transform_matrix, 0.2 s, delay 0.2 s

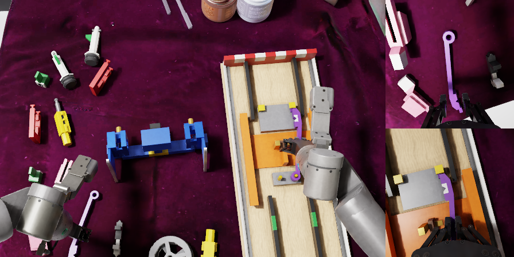R 464 -204 44, 50 -2 -87, -5 -100 0, 8. L 238 261 58, 0 0 -100, -26 -97 0, 27. Camera 126 13 1113, 32 2 -95, 6 -100 0
right matrix: 0.867 -0.048 0.496 0.464 -0.043 -0.999 -0.023 -0.204 0.496 -0.001 -0.868 0.044; gripper: 0.008
left matrix: 0.967 -0.257 -0.004 0.238 -0.257 -0.967 -0.004 0.261 -0.003 0.005 -1.000 0.058; gripper: 0.027

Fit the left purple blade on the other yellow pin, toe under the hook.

right matrix: 0.868 -0.048 0.495 0.464 -0.043 -0.999 -0.023 -0.205 0.495 -0.001 -0.869 0.043; gripper: 0.024
left matrix: 0.967 -0.256 -0.004 0.238 -0.256 -0.967 -0.004 0.261 -0.003 0.005 -1.000 0.058
